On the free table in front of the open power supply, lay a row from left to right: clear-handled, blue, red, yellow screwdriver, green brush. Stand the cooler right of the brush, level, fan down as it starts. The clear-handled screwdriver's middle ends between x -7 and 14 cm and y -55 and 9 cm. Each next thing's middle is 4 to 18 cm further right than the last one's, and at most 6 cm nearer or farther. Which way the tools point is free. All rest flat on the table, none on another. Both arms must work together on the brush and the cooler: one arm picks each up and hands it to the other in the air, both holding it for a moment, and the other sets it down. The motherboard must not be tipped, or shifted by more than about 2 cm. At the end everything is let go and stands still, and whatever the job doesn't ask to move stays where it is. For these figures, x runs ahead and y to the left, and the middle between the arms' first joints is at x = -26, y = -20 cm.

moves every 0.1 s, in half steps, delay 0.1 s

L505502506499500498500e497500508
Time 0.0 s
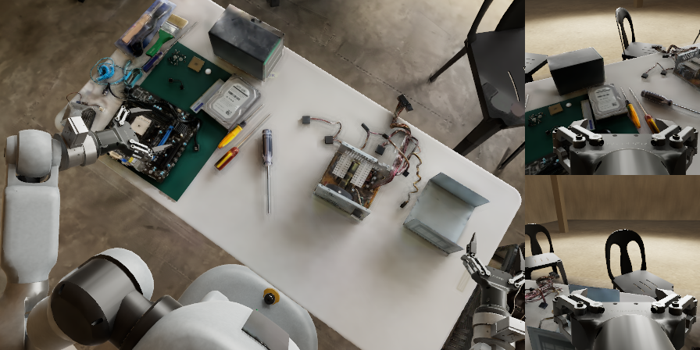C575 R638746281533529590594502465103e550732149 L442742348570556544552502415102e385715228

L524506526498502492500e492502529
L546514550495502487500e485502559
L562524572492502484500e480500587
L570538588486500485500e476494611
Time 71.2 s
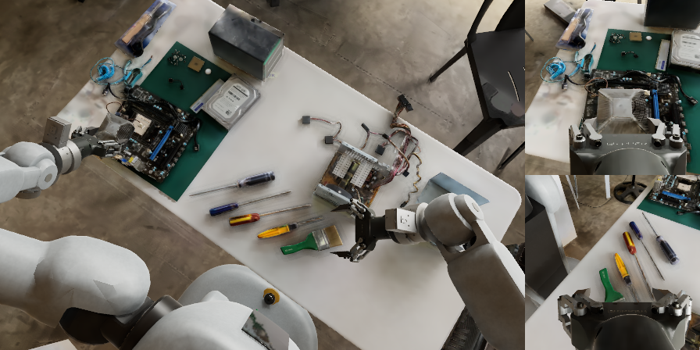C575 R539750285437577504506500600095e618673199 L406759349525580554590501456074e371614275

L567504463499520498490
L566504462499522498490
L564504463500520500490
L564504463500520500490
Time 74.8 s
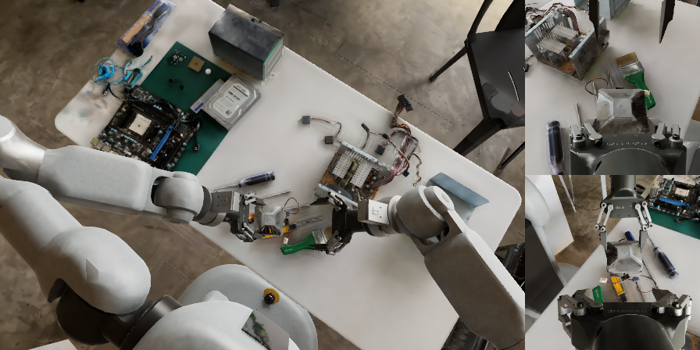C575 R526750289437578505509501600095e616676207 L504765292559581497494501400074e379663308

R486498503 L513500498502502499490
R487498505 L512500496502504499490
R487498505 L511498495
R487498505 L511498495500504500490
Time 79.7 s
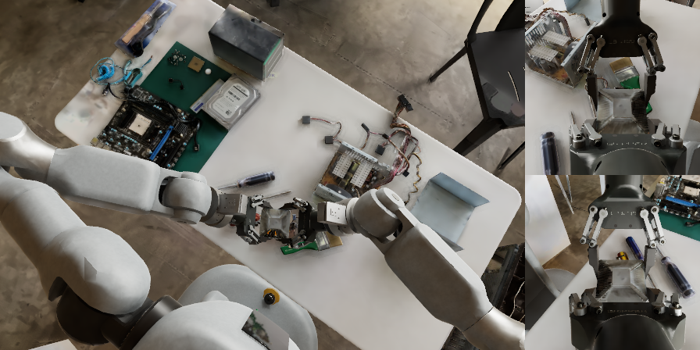C575 R509764291436577505508500600074e609686216 L507765290559581495490501401074e381667309

L500500500500500500517
R494490505 L499502498500500500506
R493490504
R495492503
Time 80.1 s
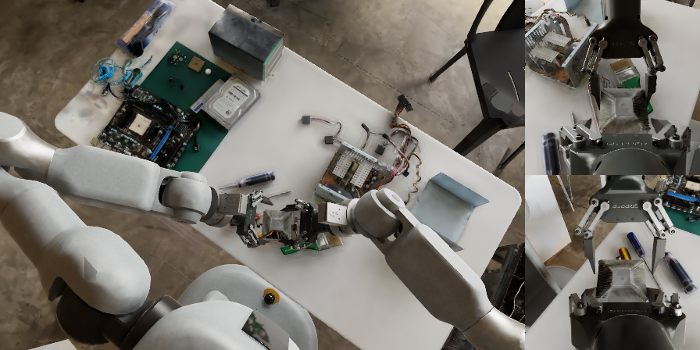C575 R510765291437578504508501600074e609686216 L508765291559581495489502401092e381667309

R495496503
R496498502
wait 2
L485478501
L468458503
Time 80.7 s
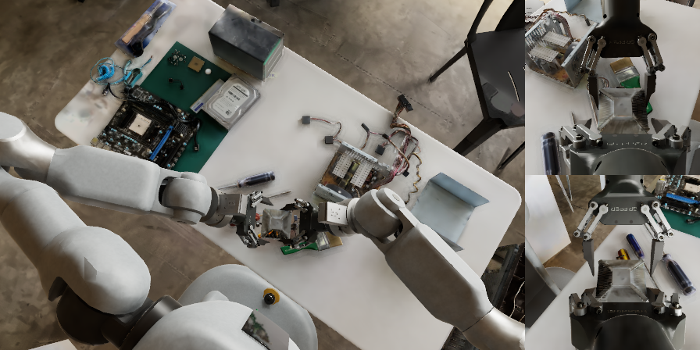C575 R510765291437577505508501600074e610686216 L507765290559581495490501401092e380665309

R524500485 L463448510
R549502468 L462450513
R569508460499498498490 L457458522
R568508458 L456466527
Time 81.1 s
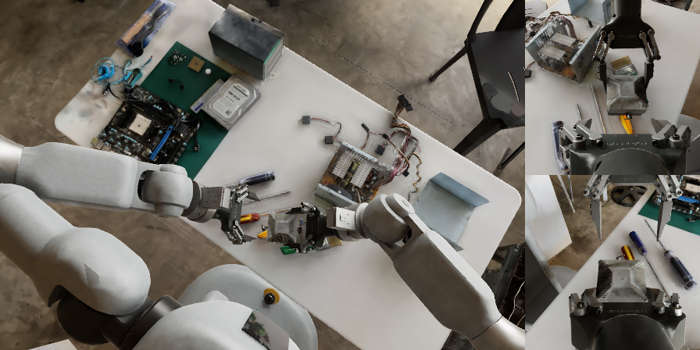C575 R515764287436577505507500600074e612684211 L498756292559581494490501401092e374651302

R568508461 L453476535
R567508459499498498490 L453480540
R567508459 L450486546
R567508459499498498490e509496444 L450486546
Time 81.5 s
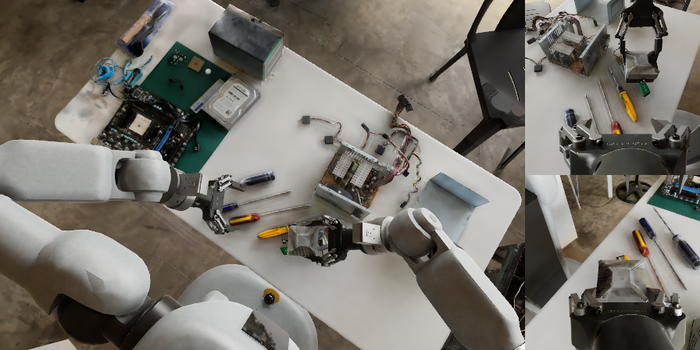C575 R527765279436577503505500600074e616681200 L489751298559580494489501401092e371637293

R567508459e506498443 L447486545
R563506461500498500490 L447486545
R568506461 L447488545e504452473
R570508462 L447488545e506454477
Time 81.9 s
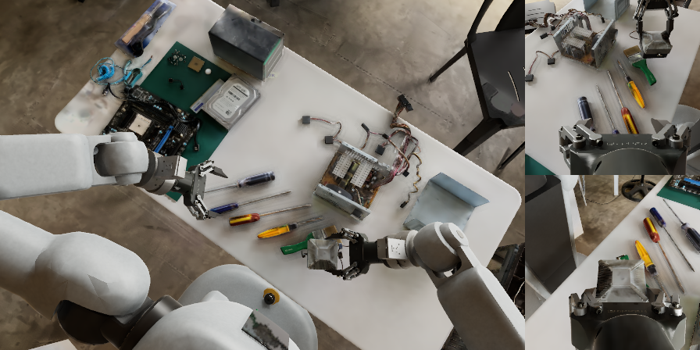C575 R539766271436577502503500600074e617679190 L479747305559580494489501401092e369627286

R572512461497500499490 L465494529
R569516460497498499490 L488498515
R563530465
R552538471
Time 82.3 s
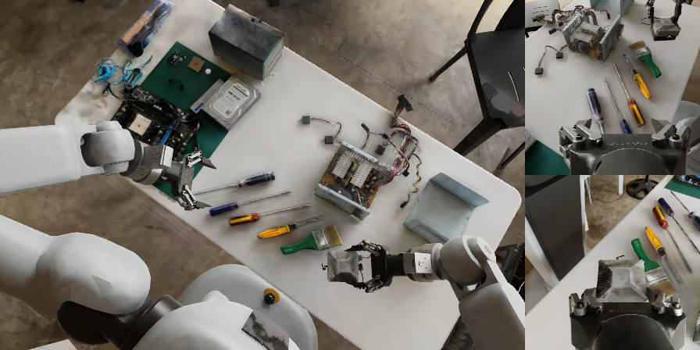C575 R552768264435576501501499600074e618677182 L473746310559581495490501401092e370622284

R535534475
R523534484
R515534490
R512534492
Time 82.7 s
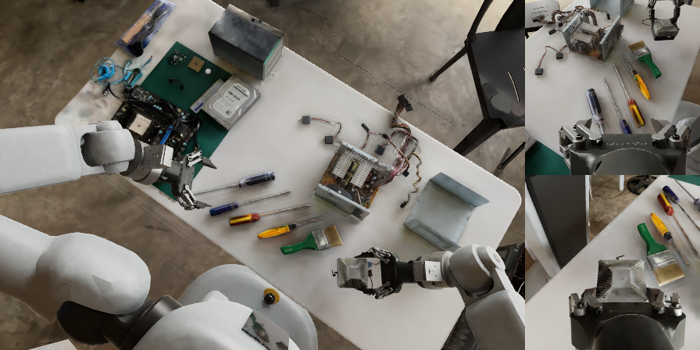C575 R557774261436577501501500600074e618677180 L473746310559581495489501401092e370622284

R508528494
R508524494
R506520495
R504514495e496512497
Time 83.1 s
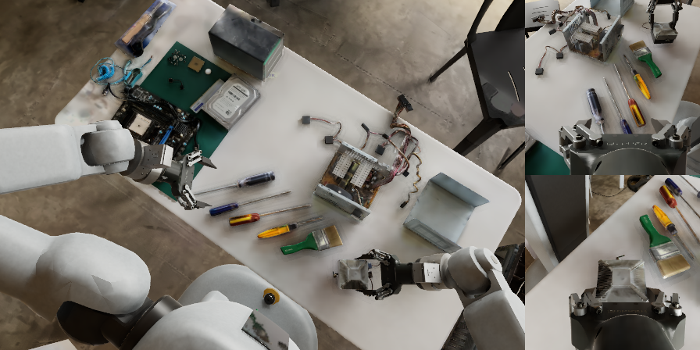C575 R558778260436577501502500600074e617679181 L473746310559581495489501401092e370622284

R504514495e496512497
R504514495
R505514497
R504514498
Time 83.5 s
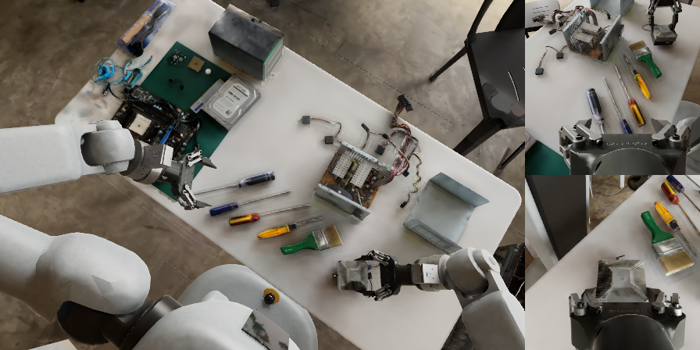C575 R559780260436577501502500600074e617681181 L473746310559581495489501401092e370622284

R504512498
R503508496499498498522
R503506496499498498522
R503506496499500498519
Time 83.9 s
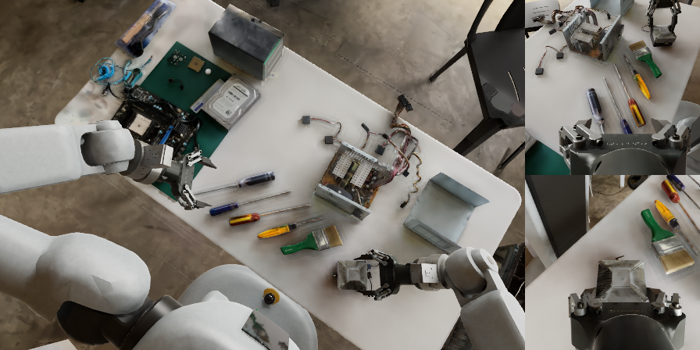C575 R558782260436577501501500600082e617681181 L473746310559581495489501401092e370622284

R506506495499500498507
R506504495
R504504495
R505502497
R504502498
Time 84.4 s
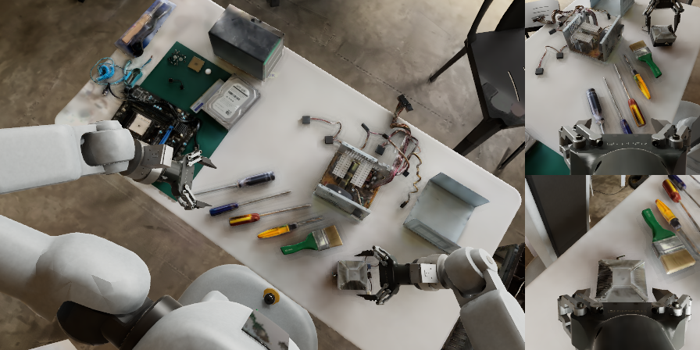C575 R558782260436577501501500600095e617681181 L473746310559581495489501401092e370622284

hold
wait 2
R515480499
R529460499
R536448504
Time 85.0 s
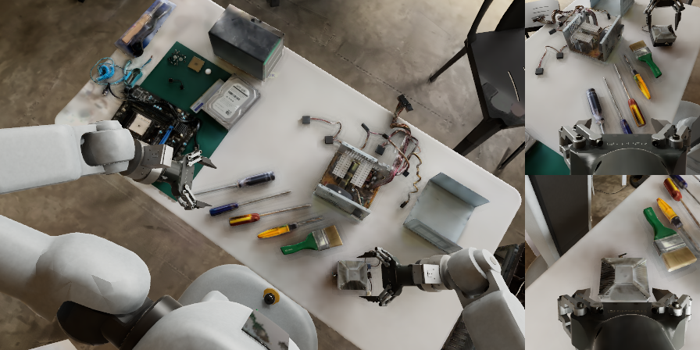C575 R561780259436577500501501600095e617680180 L473746310559581495489501401092e370622284

R532446506
R532448506
R532448506
R534448505
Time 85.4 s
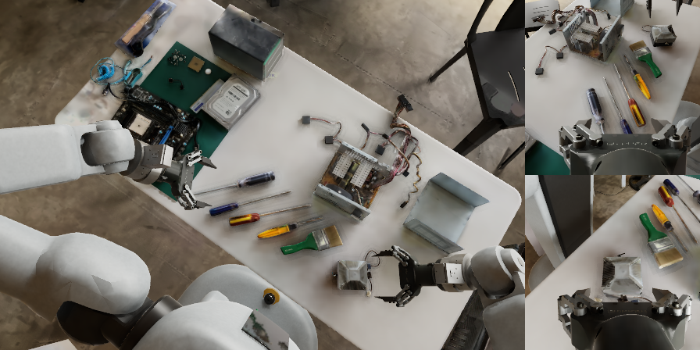C575 R568770259436577500501501600095e618676177 L473746310559581495489501401092e370622284

R536448504
R523468506
R508488507
R496498502
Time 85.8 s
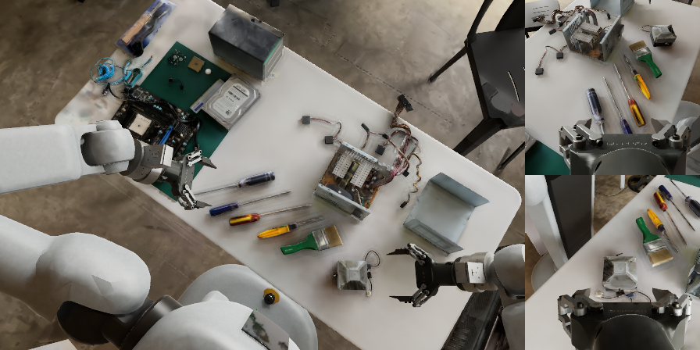C575 R574763259437577500501500600095e618672175 L473746310559581495489501401092e370622284

R496498502
R496498502
R496500502
hold
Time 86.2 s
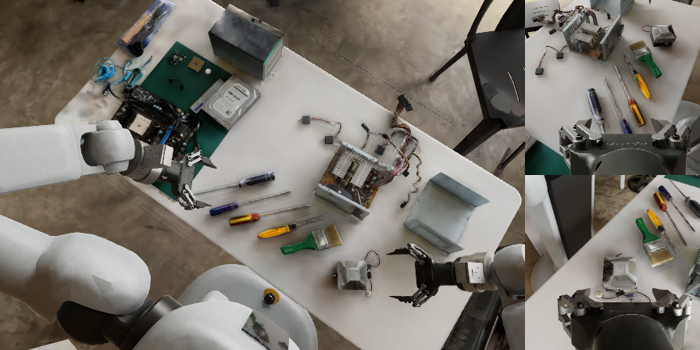C575 R574763259437577500501500600095e618672175 L473746310559581495489501401092e370622284

hold
hold
hold
hold
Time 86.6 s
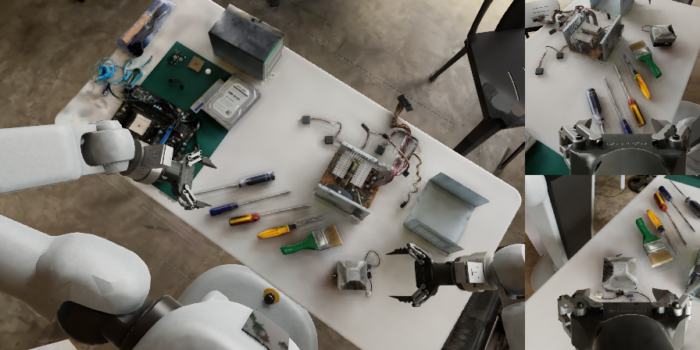C575 R574763260436577500501500600095e618673176 L473746310559581495489501401092e370622284

hold
hold
hold
hold
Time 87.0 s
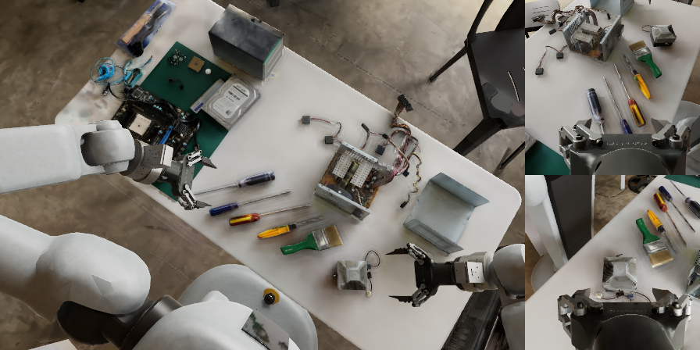C575 R573763260436577500501500600095e618673176 L473746310559581495489501401092e370622284

done
